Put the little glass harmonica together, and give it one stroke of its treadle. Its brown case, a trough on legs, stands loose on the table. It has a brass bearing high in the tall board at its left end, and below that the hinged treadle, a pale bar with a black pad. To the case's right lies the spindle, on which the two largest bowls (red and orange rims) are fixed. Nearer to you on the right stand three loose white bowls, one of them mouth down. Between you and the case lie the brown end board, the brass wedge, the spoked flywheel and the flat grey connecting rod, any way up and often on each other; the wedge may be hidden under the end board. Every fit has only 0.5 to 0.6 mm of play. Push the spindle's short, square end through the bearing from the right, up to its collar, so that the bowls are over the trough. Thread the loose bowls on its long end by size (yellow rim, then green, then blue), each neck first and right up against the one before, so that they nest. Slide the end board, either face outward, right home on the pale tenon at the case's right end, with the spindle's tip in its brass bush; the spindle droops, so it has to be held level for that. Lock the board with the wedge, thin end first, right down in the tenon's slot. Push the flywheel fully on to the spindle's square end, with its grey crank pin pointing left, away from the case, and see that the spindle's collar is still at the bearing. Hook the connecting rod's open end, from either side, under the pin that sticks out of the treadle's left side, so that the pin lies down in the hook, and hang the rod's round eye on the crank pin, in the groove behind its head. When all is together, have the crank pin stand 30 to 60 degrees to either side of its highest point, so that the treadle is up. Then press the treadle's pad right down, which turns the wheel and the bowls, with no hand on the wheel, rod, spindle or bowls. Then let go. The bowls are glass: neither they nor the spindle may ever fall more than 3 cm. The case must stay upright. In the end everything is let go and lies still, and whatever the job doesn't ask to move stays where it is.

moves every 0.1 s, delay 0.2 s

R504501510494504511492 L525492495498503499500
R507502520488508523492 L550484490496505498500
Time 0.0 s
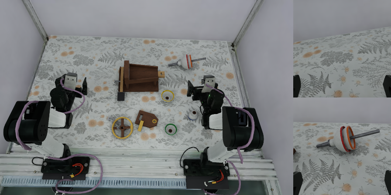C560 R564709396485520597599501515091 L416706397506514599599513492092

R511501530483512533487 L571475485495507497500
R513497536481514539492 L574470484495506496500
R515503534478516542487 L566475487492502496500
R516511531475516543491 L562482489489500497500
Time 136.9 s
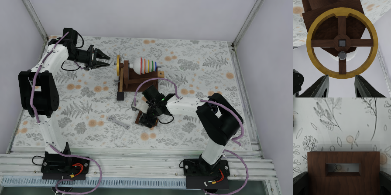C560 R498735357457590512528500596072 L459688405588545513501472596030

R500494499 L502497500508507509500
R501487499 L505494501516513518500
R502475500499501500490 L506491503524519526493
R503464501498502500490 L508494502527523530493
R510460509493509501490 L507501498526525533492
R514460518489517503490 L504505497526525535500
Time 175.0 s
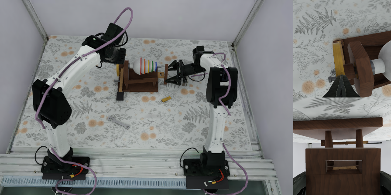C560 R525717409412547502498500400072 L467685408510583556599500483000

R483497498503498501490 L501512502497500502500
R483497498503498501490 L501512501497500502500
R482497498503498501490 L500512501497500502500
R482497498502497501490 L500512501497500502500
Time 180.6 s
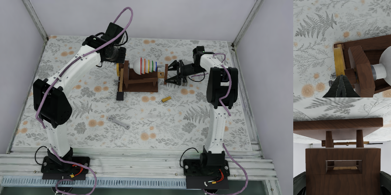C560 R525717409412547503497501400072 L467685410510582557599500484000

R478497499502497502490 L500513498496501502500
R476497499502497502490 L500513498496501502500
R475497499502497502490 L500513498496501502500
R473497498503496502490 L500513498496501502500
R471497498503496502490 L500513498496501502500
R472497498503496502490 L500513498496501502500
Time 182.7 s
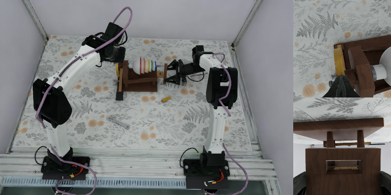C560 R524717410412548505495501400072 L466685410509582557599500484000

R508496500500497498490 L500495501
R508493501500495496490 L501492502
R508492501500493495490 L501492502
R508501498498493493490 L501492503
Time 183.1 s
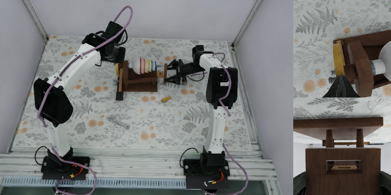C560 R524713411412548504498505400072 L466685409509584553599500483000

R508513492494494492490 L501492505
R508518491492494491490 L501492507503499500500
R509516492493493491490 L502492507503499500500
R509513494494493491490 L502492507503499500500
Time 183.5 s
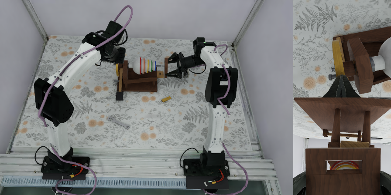C560 R524708412414550500506510401072 L466686408509585551599500483000

R510515493494495492490 L501492507503499499500
R510518491492497493490 L501492506504499499500
R510520492492499494490 L500493506504499499500
R510521495493500495490 L501493505504499499500
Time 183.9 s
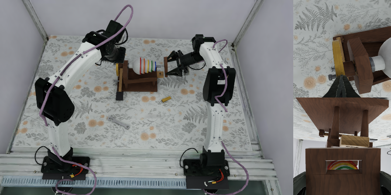C560 R524706412416554496512511401072 L466685408508586551599500483000

R509521496494501495490 L500493505504499499500
R509520497494501496490 L500493505503499499500
R508519497494501496490 L500494505503499499500
R507516497494501497490 L501494504
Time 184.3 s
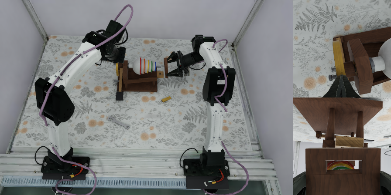C560 R524707411417555495513510401072 L466685409508585551599501483000

R506510498496501498490 L502495503
R504502499 L501496502
R502497500 L501496501
R501496500 L501497500
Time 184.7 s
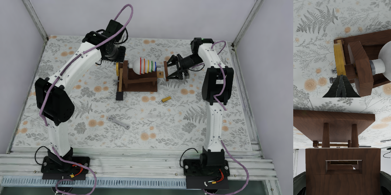C560 R525712410419557491513504401072 L466685409508585553599501484000

R501496500 L501497500
R501496500
R501497500
R501496501
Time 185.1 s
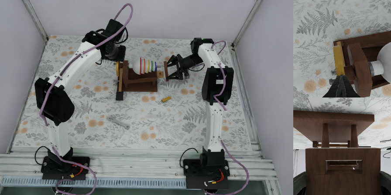C560 R525712410419557491513503401072 L467684410509584554599500484000

R500496501 L500501498
R500496501 L500501498
R499496500 L500501498
R499496501 L499501499
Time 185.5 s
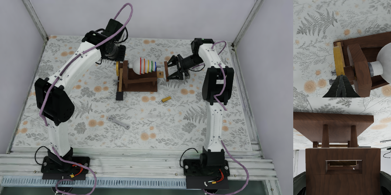C560 R526712410419557491513503401072 L467683410509584554599500484000

R499496500 L499501499
R499496500 L499501499
R499496500 L500501499
R499496501 L500501498
R499496500 L500501499
R497496501 L499501499
R494496502501499501490 L499501499
R493496503
R492497503 L500501498
R493497504
R492499503
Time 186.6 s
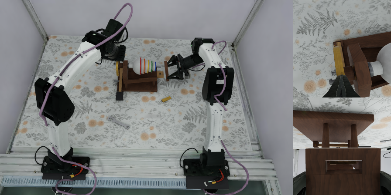C560 R526711410419558492513504401072 L467683410509584554599500484000

R491499503
R490499503
R490499503
R491499503
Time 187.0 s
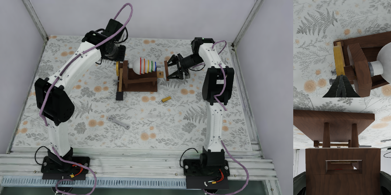C560 R525711410419558492512503401072 L466684410509584554599500484000

R492499503
R492499503
R493499503
R495499503
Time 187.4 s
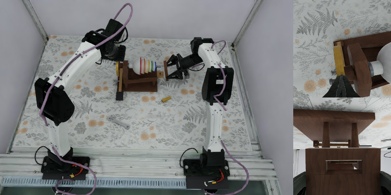C560 R524711410419558492513503401072 L466684410509584554599500484000

R498500502
R500502502
R500504500
R501504500
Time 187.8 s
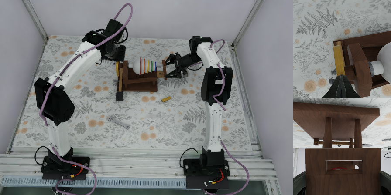C560 R523710411418557492513505401072 L466684410508584553599500484000

R501504500
R501504500
R500505499
R499505499
R498505499
R497506499
R498506499
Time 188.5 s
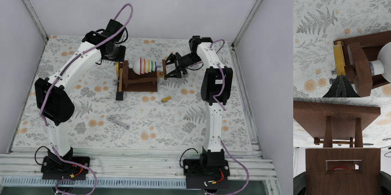C560 R523710411418557492513505401072 L466684410508584553599500484000

R498506498
R498506498
R498506498
R498506498
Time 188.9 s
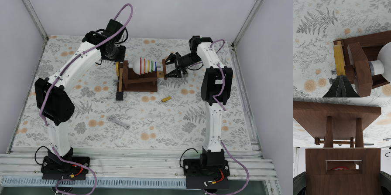C560 R523710411418557493512505401072 L466684410508584553599500484000

R498506497
R498505497
R498504497
R498501498
R498501498
R498501498
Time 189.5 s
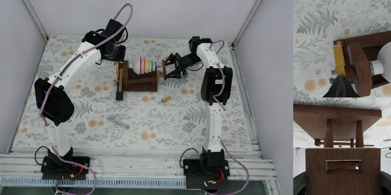C560 R523711411418557493512505401072 L466684410509584553599500484000

R498502497
R498503497
R498504496498499500490
R497503496
R497503495
R497503494
R497503493
R497501493
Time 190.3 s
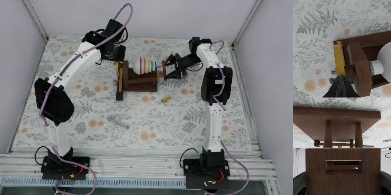C560 R523712411418557492512504401072 L466684410509584553599500484000

R496499495500500502490
R496499495500501504490
R496499495500501506490
R495499496499502507490
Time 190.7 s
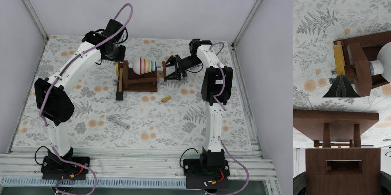C560 R523713410416554493511504401072 L466684410509584553599500484000

R494499496499502507490
R493499497499503507490
R492498497500502507490
R491496498501503507490
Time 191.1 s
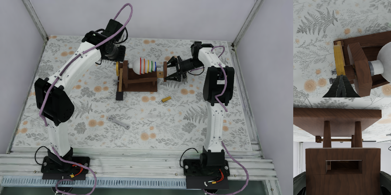C560 R523714410412547495507503400072 L466684410509584553599500484000

R491489501504501506490
R492487502505500504490
R492485502505499502490
R492485501505499502490
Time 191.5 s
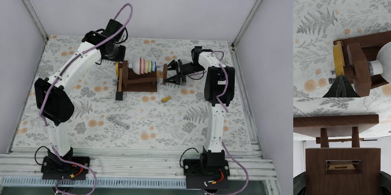C560 R523717409410543497503499400072 L466684410509584553599500484000

R492485501505499502490
R491485501505499502490
R492485501505498502490
R492485501505498502490
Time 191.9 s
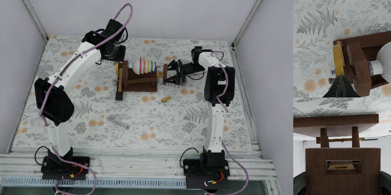C560 R523717409410543497503499400072 L466684410509584553599500484000

R495488501505498501490
R498491502504499501490
R501493502503499501490
R503496501502499500490
R505496501502500499490
R507497501501501498490
R507493501502502495490
R507490500503502492490
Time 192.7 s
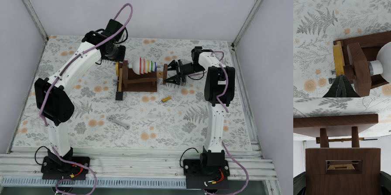C560 R523717409410543497503498400072 L466684410509584553599500484000

R507487500504503490490
R507480502507503487490
R506474504509504486490
R506473505510504486490
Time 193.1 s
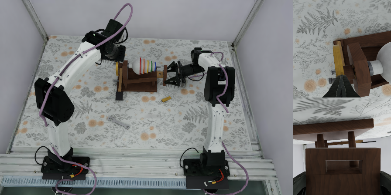C560 R524718407411546496501495400072 L466684410509584553599500484000

R504477505508503489490
R503482506507503492490
R504487506506502494490
R504487506506502495490
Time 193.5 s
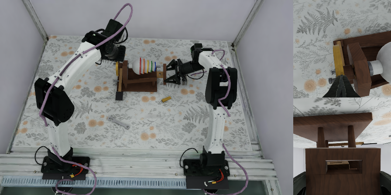C560 R523714407415553499499498400072 L466684410509584553599500484000

R504487505507501495490
R504487505507501495490
R504487505507501495490
R504488505506501496490
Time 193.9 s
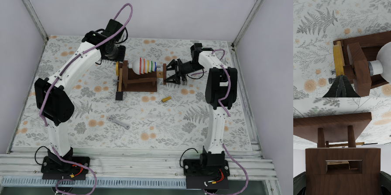C560 R523714407416554500499497400072 L466684410509584553599500484000

R504489504505501498490
R504495503
R504501502
R504504501
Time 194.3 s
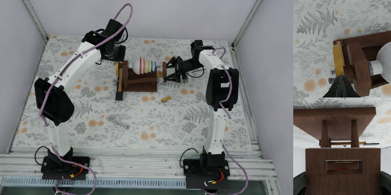C560 R523710408418557503499504400072 L466684410509584553599500484000

R503504501
R502503500
R500503500
R498503500
R497503500
R497503500
R497503500
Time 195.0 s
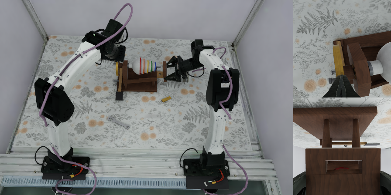C560 R523710408418557504498504400072 L466684410509584553599500484000

R496503500
R495502500
R494502499
R495502499
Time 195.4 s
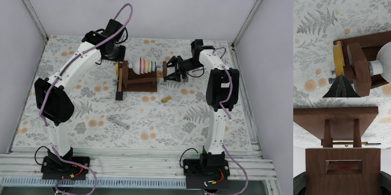C560 R523710409418557504497504400072 L466684410509584553599500484000

R495502499
R495502498
R496502498
R496502498
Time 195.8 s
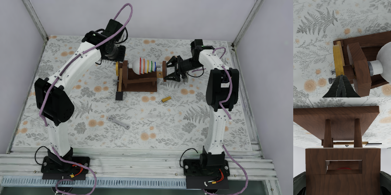C560 R523710409418557504497503400072 L466684410509584553599500484000

R497501499
R497501499
R497500499
R497501500
R497502500500498500490
R497503500500497500490
R497504501500496500490
R496504502500495501490
R496505503500494501490
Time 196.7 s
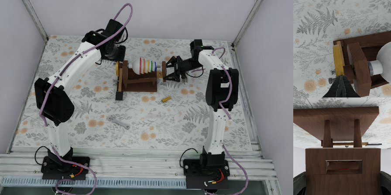C560 R522711409418558504498503400072 L466684410509584553599500484000

R496506502500495501490
R496505502500496501490
R496505502501497502490
R496505503501497502490
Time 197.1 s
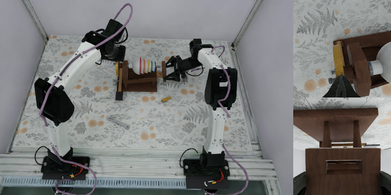C560 R522711409419558501500502400072 L466684410509584553599500484000

R496505504501497502490
R496505504500497502490
R496505504500498502490
R496505504
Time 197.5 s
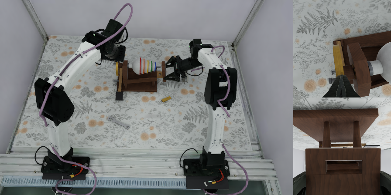C560 R522711409419558501501502400072 L466684410509584553599500484000

R495504503501498502490
R495504503501498502490
R494503503501498502490
R493503502501498502490
R493503502501498502490
R493503502501498502490
R493503503501498502490
R493503502501498502490
R494503502501498502490
R494503502502498502490
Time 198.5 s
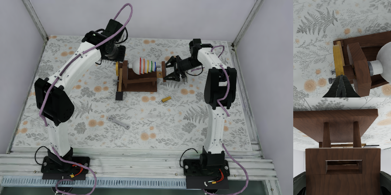C560 R522712409419558500501501400072 L466684410509584553599500484000

R494503502502498502490
R494503502502498502490
R494503503502498502490
R495504503502498502490
R496504503502498502490
R497505503502498502490
R497505503502498502490
R497504503502498502490
R497504503
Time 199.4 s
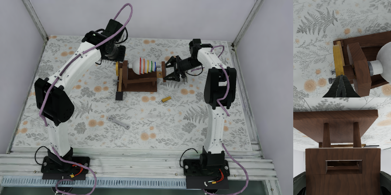C560 R522712409419558500501501400072 L466684410509584553599500484000

R497504504
R498502503
R499502502
R500502503
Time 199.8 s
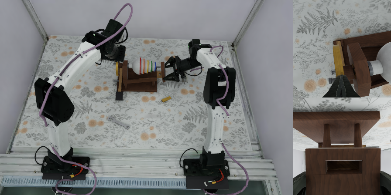C560 R522713409419558499502503400072 L466684410509584553599500484000

R500502502
R500502502
R500502502
R500502502
R500502502
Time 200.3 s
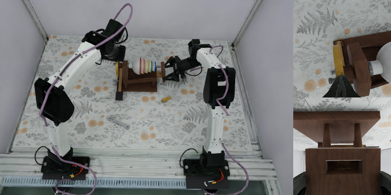C560 R522713409418558499503503400072 L466684410509584553599500484000

R500502502
R500502502
R499501502500500503490
R499501502500499505490
R499501502500499507490
R498501501500498509490
R498500501500499510490
R497500501500499510490
R497500501501498509490
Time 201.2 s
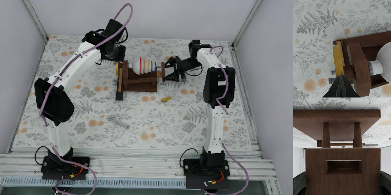C560 R521713409416553498504503400072 L466684410509584553599500484000

R497500501501498510490
R497500501501498510490
R497500501501498509490
R499500501501498506490
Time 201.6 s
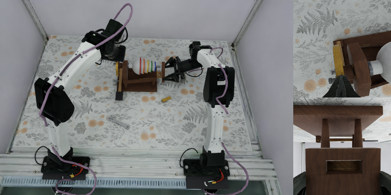C560 R521713409412547497505503400072 L466684410509584553599500484000

R500499501501498504490
hold
R501499501501498501490
hold
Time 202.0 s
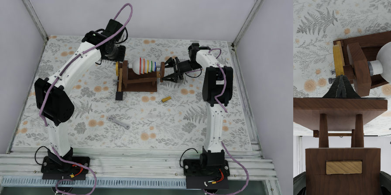C560 R519713409409541495507504400072 L466684410509584553599500484000

R501499501501498500490
R502499501
R503499501
R504499501
